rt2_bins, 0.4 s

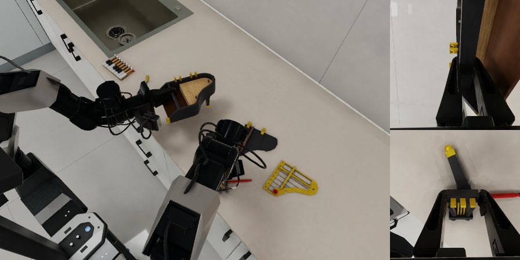R 361 -256 30, 25 5 -97, 71 -69 15, 33. L 441 -8 132, 91 -42 -2, -9 -15 -98, 14. Camera 96 -385 750, 40 33 -85, 63 -77 -1

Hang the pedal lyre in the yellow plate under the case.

0 127 128 148 128 128 128 255 128 128 128 128 128 128 255
